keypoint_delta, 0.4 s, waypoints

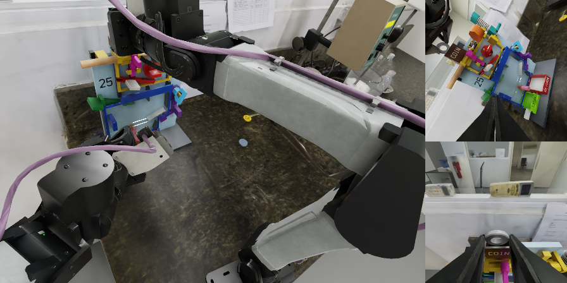R -124 219 461, -58 24 78, 80 1 59, 31. L -95 353 308, 2 11 99, 57 81 -10, 0. Camera 597, 15 74 66, 98 -20 0

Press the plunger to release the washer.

R500500500492499494509499507 L500500501500500499500500499
